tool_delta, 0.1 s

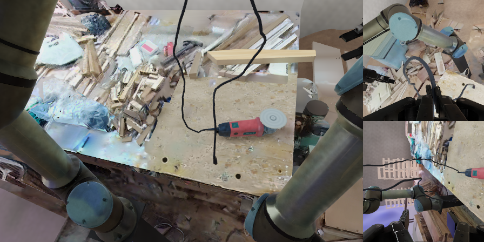R 367 387 480, -93 34 -9, 35 94 -1, 61. L -9 167 504, 57 71 -42, -82 48 -30, 6. Camera 810, -12 79 60, 99 15 0

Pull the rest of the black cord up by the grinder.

R500500500500500500499 L500500500500500500494
